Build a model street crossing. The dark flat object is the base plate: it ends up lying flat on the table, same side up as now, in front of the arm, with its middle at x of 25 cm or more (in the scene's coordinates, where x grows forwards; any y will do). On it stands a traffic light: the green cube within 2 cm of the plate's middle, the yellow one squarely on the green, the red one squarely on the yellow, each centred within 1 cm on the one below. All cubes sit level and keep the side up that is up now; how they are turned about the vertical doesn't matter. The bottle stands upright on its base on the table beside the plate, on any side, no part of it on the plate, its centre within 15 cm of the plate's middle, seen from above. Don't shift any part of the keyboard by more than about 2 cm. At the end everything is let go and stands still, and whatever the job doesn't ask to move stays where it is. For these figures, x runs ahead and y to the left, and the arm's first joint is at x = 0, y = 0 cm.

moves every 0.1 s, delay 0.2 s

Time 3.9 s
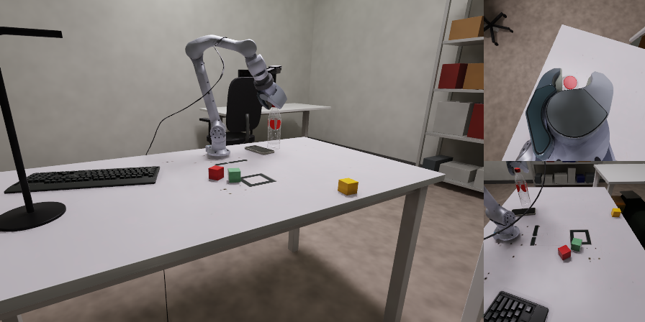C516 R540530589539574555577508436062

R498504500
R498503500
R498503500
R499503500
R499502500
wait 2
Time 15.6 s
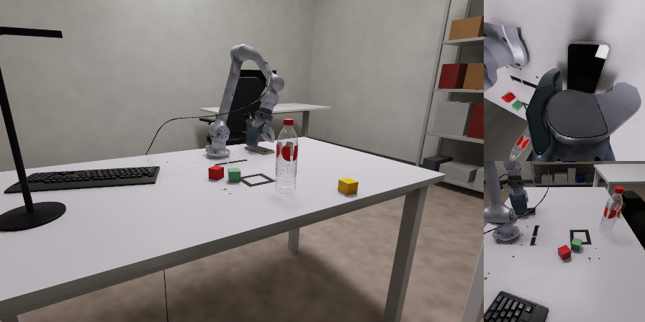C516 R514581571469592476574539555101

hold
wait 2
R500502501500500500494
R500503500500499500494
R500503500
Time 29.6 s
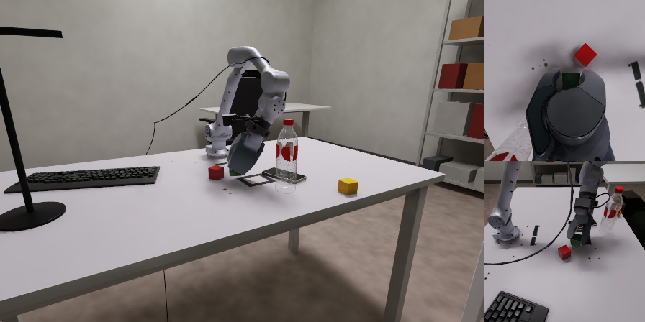C516 R497567471453586481476508597045

hold
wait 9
R511502501501498500490
R538505505503491501490
R568511513506483502490
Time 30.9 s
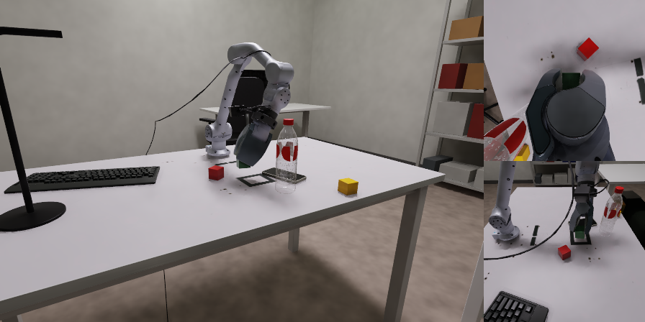C516 R501565471454586477473511596045

R582514524507480502490
R576514530506481503490
R551511524504486502490
R523506512502494501490
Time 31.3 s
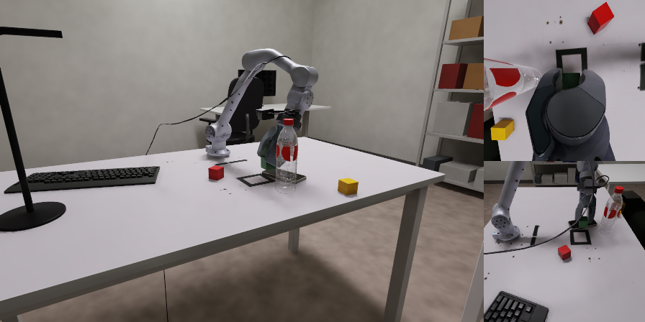C516 R529569479457587474451502587045

R504502503
hold
hold
hold
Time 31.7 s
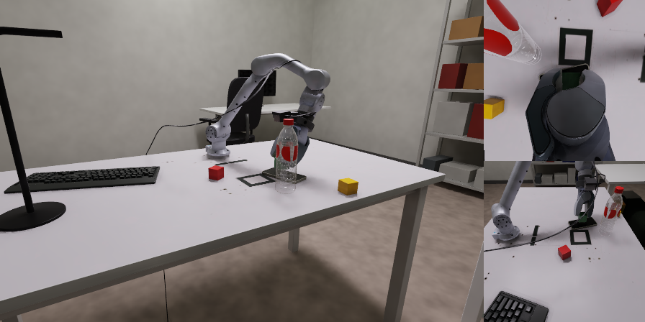C516 R535570482458587473446500584045

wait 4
R502506498
R504510496
R504509497
R503506498
R502504499
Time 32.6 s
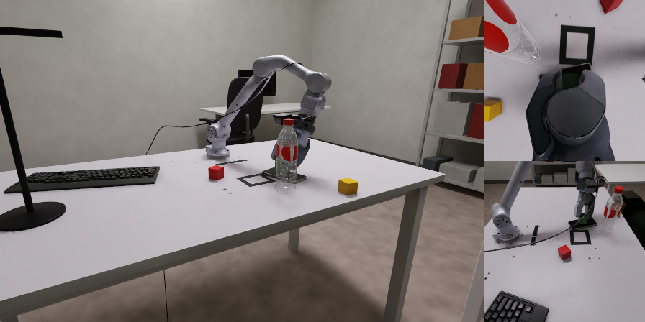C516 R536573481457587474446499584045

R500502500500500500514
R499501500500500500511
R499501501500500500508
hold
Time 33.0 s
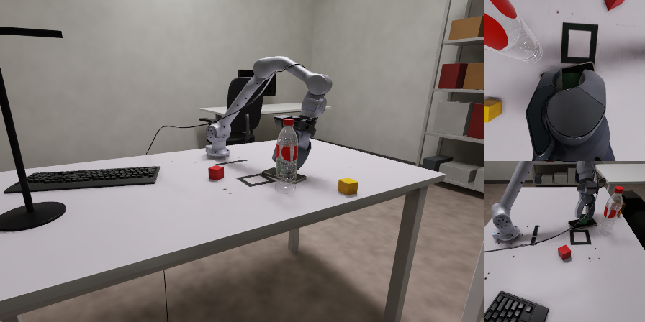C516 R537574481458587473446500584055

hold
hold
R501497498500500500511
R502493496500500500511
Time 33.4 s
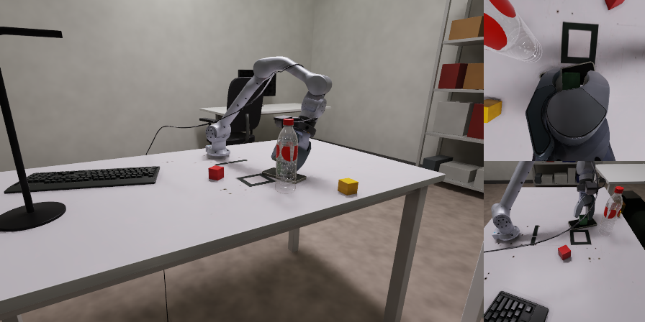C516 R536574481458587473446500584055

R503479496500500500513
R503467497500500500508
R504477497
R503492498
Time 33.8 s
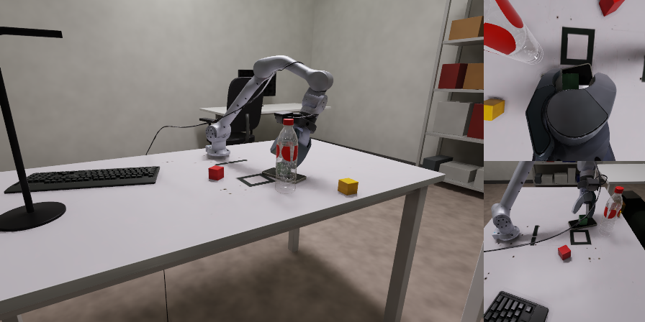C516 R536567481456586474446498584071

hold
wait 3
R502500499499501499500
R504501497497504497500
R508503494495508493500
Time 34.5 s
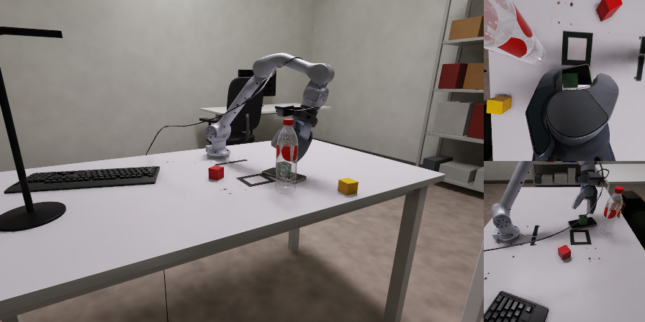C516 R537565480458587474447500585072

R512505492494512490500
R514507490493515489500
R517508487492518487500
R521508484492521484500
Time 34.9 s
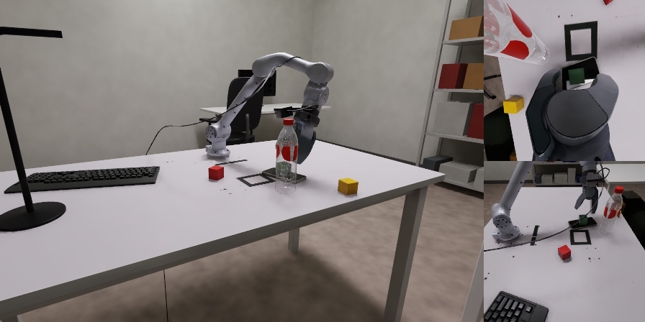C516 R541567477465589472462514592072

R523506482492524482500
R524505479491525481500
R526504477491526480500
R526503476492527480500
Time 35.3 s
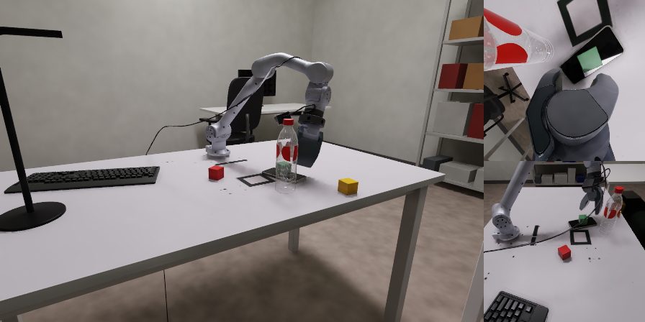C516 R551570470479593470502531595072

R526501475493527479500
R526499474494526479500
R525497474495526479500
R524495474496524479500
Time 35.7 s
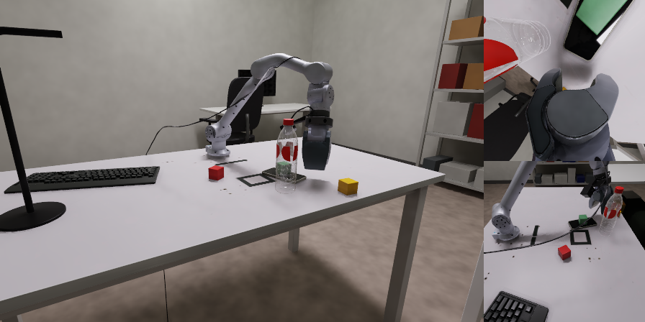C516 R562570460495594466549532581072

R521494475497522481500
R518493476498521482500
R517493478499518484500
R514493481499515486500
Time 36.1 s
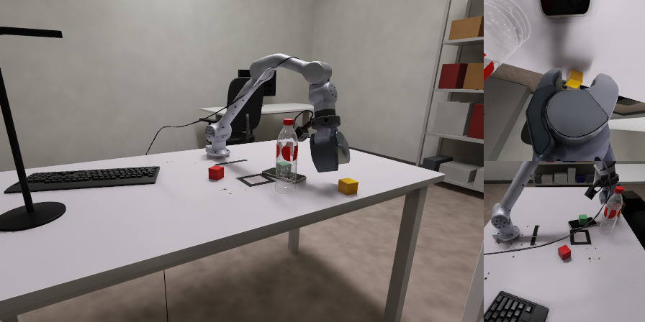C516 R572567451510591461580516557072

R511494484499512488500
R507496489500509492500
R503499494500505496500
R502500497
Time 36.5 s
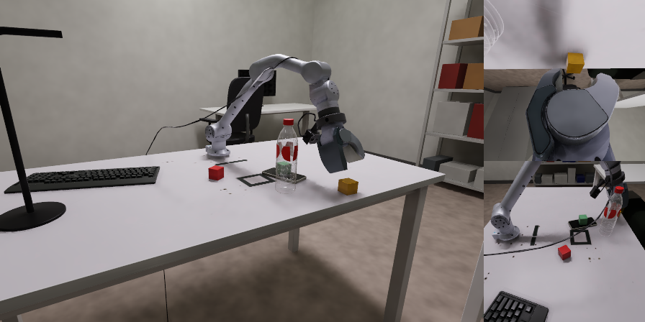C516 R576565444518589458591501541072

hold
hold
hold
hold
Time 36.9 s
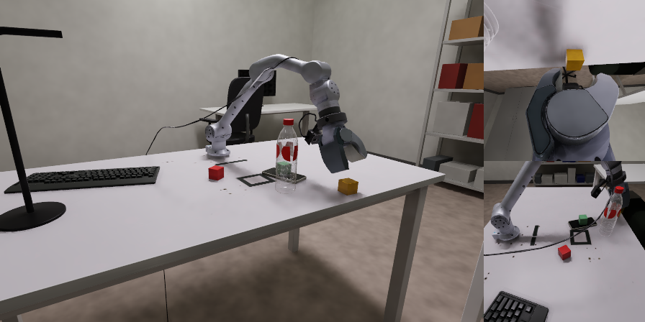C516 R577564444519588457592500540072

R502515499
R505540500500502500500
R503549504
R500530506
R499508502
hold
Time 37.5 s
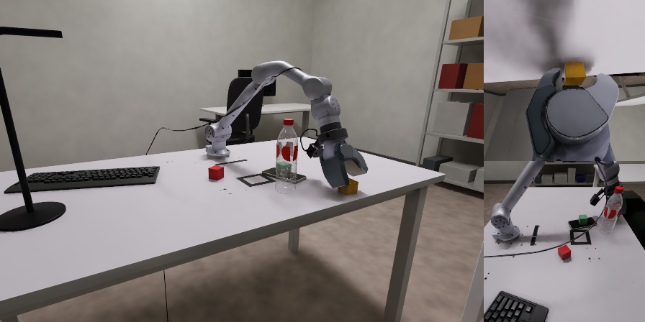C516 R578577444518588457592500539072

hold
hold
R502501502500500500484
R505500503500500500484
R504500502500500500460
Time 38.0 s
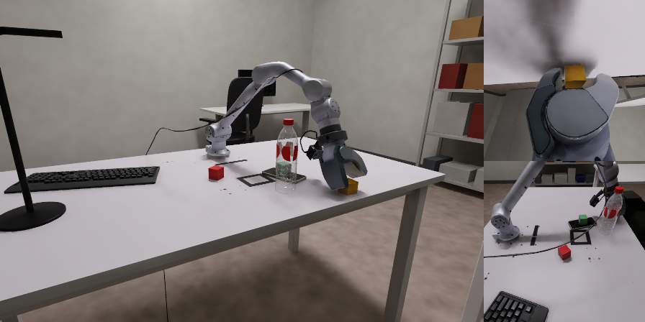C516 R579577444518588456592500538066

R502500500500500500460
R501498498500500500460
R501498498500500500460
R502498498499500499460
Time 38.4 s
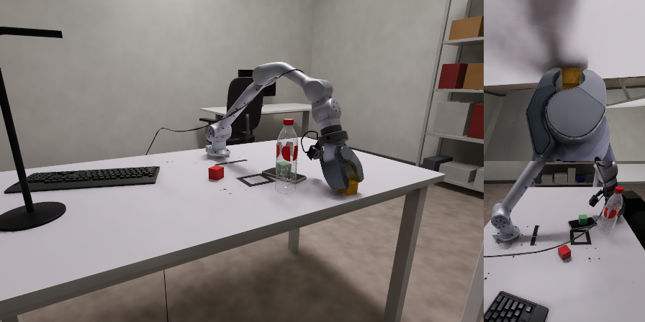C516 R579578445518589457592500539046

R502490499
R500484500
R498472509500497500490
R497464519500494499490
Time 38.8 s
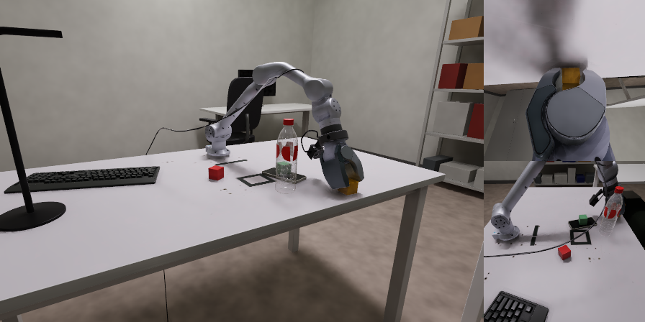C516 R579576445517589457592500538046

R495464527500493499490
R492471531500493500490
R495484519500496500490
R499495507
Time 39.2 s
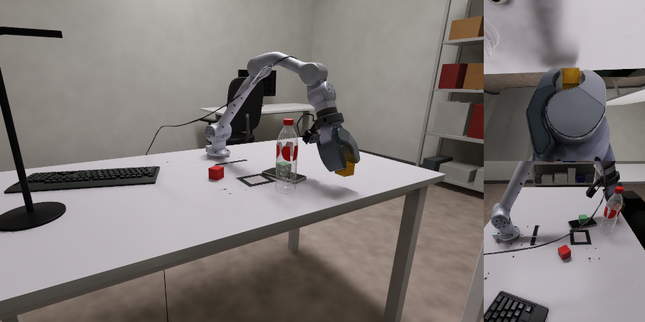C516 R577562454522588459589500546046

R499501502
R499501502
R499501502
hold
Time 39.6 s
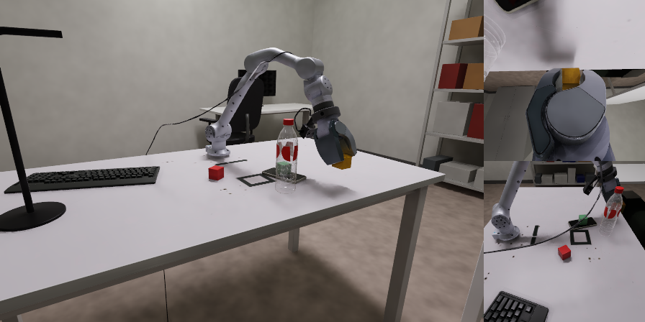C516 R577561455522588459588500547046

hold
hold
R498499501
R490497504
R480495508500499500490
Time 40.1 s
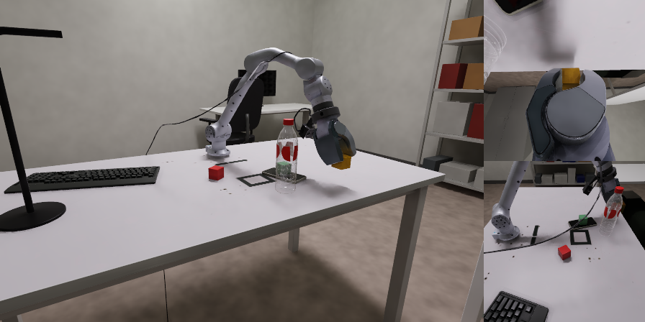C516 R576561456522589459588500547046

R470493513500498500490
R462493518
R457494523500498500490
R454497527
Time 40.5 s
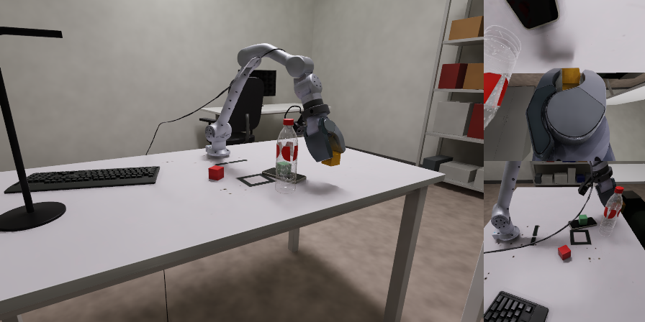C516 R565559462523589460587500549046

R452499529500498500490
R454502531
R458504529499499500490
R465506527499498500490
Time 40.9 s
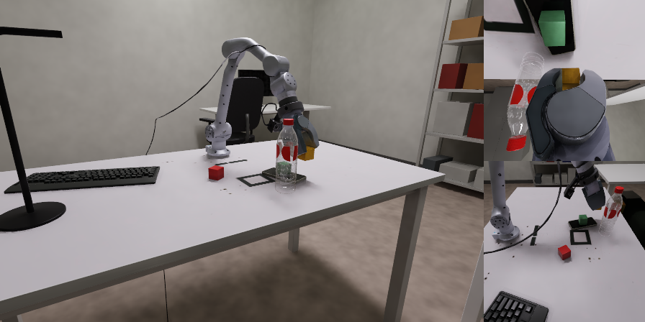C516 R547558474525589461585500552046

R473505521
R483503512
R493501504
hold
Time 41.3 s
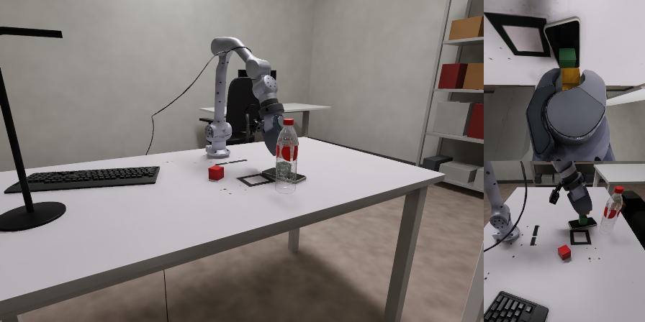C516 R536560482525588460584500554046

hold
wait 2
R500505499
R500510499
R499511500
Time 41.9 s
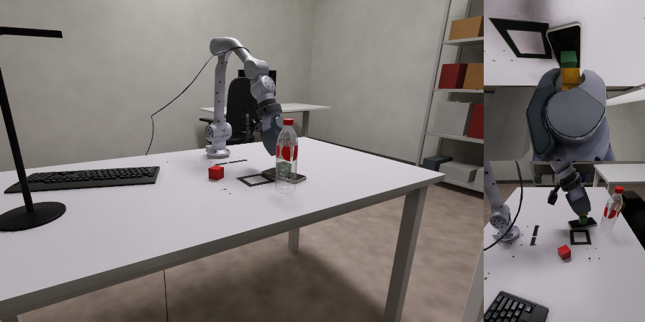C516 R535561482526588460584500554046

R499508500
R500506500
R500505500501500500514
R500503500501500500511
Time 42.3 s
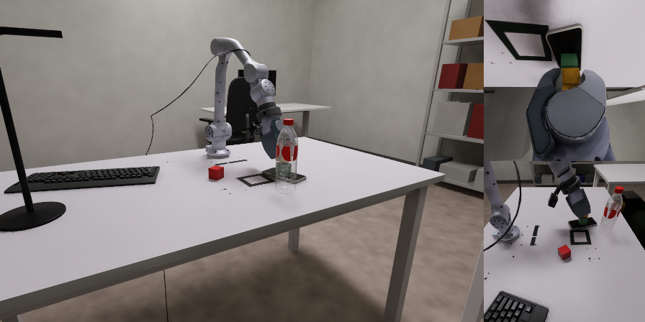C516 R535564482526588460584500554046

R499501500500500501509
hold
hold
hold
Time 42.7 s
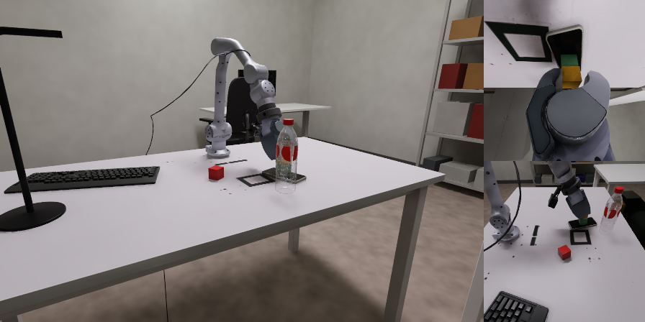C516 R535564482525588460584500554056

R498498499500500500511
R496494497500500500511
R497479497500500500512
R501465496499500499507
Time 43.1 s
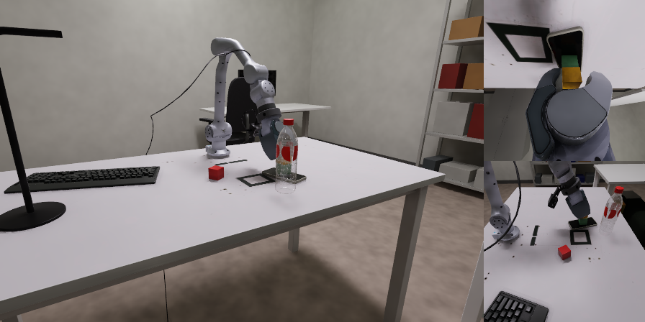C516 R534564483525589461584500554065

R504473495
R503489496
R501497499
R501497499
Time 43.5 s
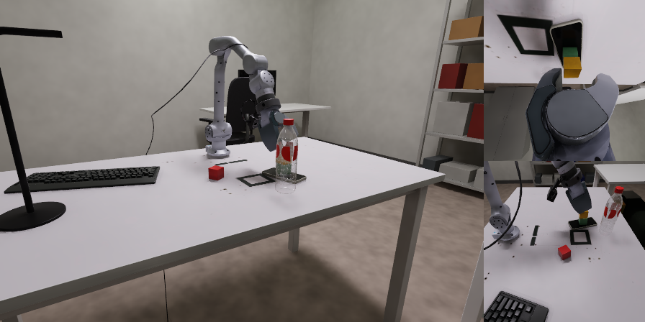C516 R534556482525589461584500554072

R501497498
R501497498
R501497499
R501498499
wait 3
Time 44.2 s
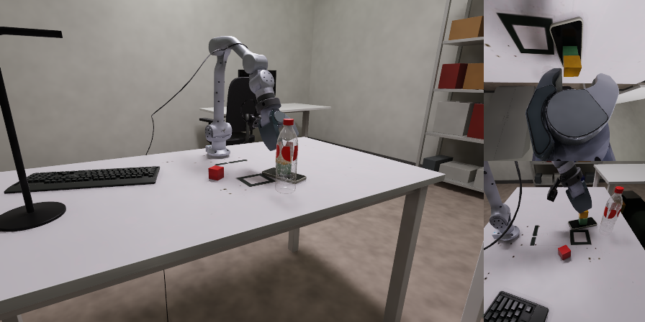C516 R534556482525588461584500554072

hold
R493502497501504500500
R474506491504513501500
R448512484508525501500
R427515481510535501500
R414516486511542501500
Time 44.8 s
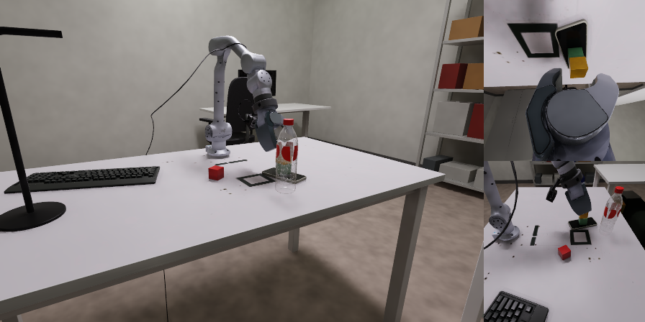C516 R524558478518591462593498538072

R409517496512545501500
R412516506511544501500
R423513514510540501500
R441511518509531500500
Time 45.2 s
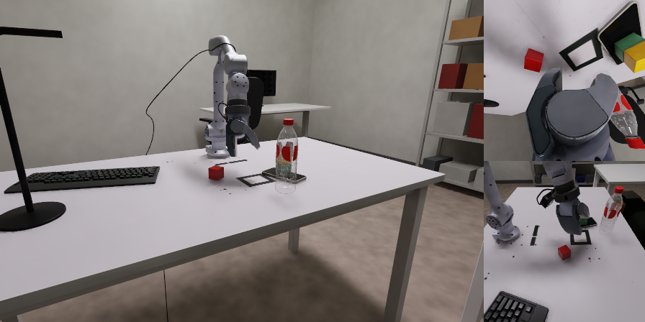C516 R489563475496596472597497476072

R464508513505519500500
R485504507502508500500
R496503505
R499503504
